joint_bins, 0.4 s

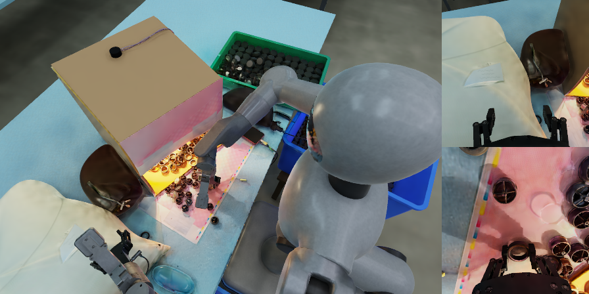R joints 69 21 -99 -87 1 47 64, 373 -32 19, 0 0 -100, 93 36 0, 30. L joints 5 60 -18 -122 -75 59 10, 463 338 301, 80 -20 -57, -24 -97 0, 70. Camera 143 315 1022, 23 -46 -86, -89 -45 0

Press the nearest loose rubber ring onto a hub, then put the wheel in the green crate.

141 119 126 118 140 145 130 0 128 128 128 128 128 128 128 255
